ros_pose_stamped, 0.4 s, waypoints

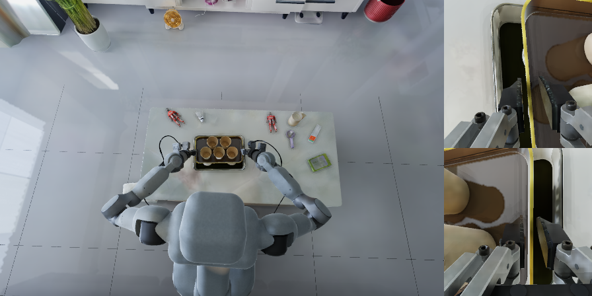R 478 -136 109, 39 35 -85, 9 -93 -34, 17. L 448 175 107, 44 -27 -85, 8 -94 34, 17. Camera 54 -11 1494, 29 1 -96, 8 -100 1
right_pose: {position: {x: 0.4778, y: -0.1357, z: 0.1092}, orientation: {x: -0.962, y: -0.010, z: -0.206, w: 0.181}}
right_gripper: {position: 0.0172}
left_pose: {position: {x: 0.4479, y: 0.1751, z: 0.1066}, orientation: {x: 0.959, y: 0.079, z: 0.219, w: 0.160}}
left_gripper: {position: 0.0165}

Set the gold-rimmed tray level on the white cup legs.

right_pose: {position: {x: 0.4719, y: -0.1416, z: 0.1206}, orientation: {x: -0.962, y: -0.009, z: -0.206, w: 0.181}}
right_gripper: {position: 0.0206}
left_pose: {position: {x: 0.4411, y: 0.1797, z: 0.1179}, orientation: {x: 0.959, y: 0.080, z: 0.219, w: 0.160}}
left_gripper: {position: 0.0214}
